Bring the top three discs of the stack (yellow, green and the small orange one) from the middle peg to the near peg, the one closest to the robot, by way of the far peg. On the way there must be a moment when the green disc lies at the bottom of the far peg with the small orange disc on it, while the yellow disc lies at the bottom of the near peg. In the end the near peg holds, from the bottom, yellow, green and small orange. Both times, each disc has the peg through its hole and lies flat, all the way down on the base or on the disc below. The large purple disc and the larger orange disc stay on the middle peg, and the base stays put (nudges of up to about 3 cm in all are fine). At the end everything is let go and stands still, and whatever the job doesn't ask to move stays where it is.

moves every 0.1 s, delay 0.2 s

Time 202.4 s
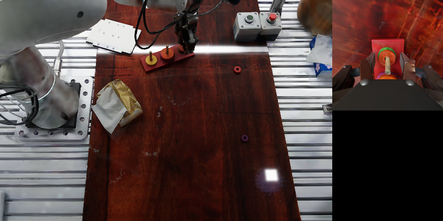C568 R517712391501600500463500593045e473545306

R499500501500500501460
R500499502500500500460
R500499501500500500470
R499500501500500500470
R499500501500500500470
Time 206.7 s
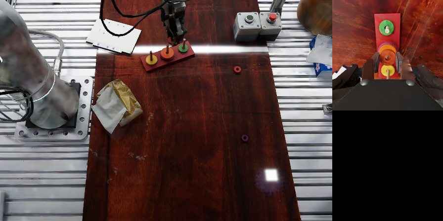C568 R507696388500600500463500593029e454534304

R495500497
R496500498
R496500498
R496500498
R498500498
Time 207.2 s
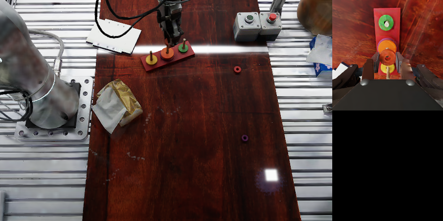C568 R505696387500600500463500593029e452533303

R499501499
R500502500
R499503499
R499503499
R499504499
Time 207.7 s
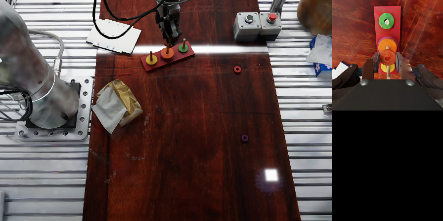C568 R504696386500600500463500593029e451533303

R500504499
R499504499
R499504499
R499504499
R499504499
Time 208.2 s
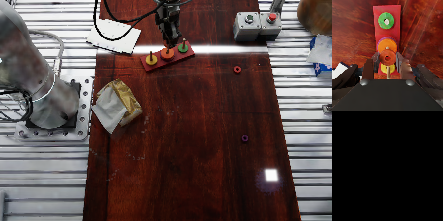C568 R504698386500600500463500593029e452533304

R499503499
R499502499
hold
hold
hold
